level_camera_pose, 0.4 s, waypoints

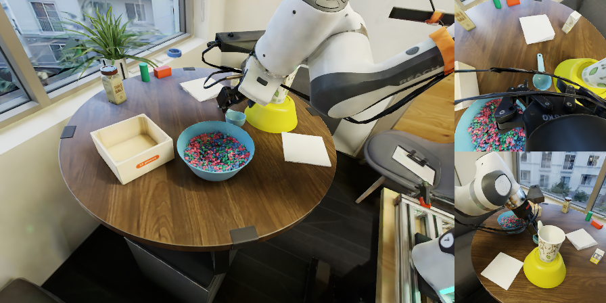R 55 323 526, -24 84 48, 90 0 44, 78. Camera 396, 6 68 73, 100 -9 0
R514581381476584548590500544078

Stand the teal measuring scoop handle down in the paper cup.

R514593385476584549590499544078
